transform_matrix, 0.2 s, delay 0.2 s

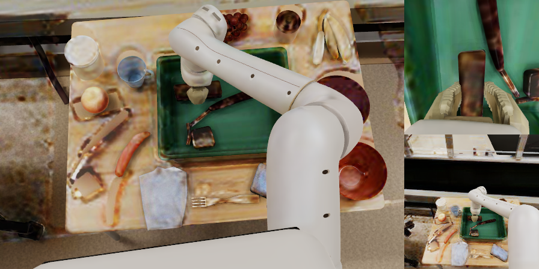R 650 -70 30, -1 0 -100, -100 3 1, 40. Camera 134 -12 1250, 31 -4 -95, -13 -99 0
matrix: -0.026 -1.000 -0.005 0.650 -1.000 0.026 -0.001 -0.070 0.001 0.005 -1.000 0.030; gripper: 0.040

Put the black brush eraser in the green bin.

matrix: -0.026 -1.000 0.003 0.651 -1.000 0.026 -0.002 -0.072 0.002 -0.003 -1.000 0.021; gripper: 0.055
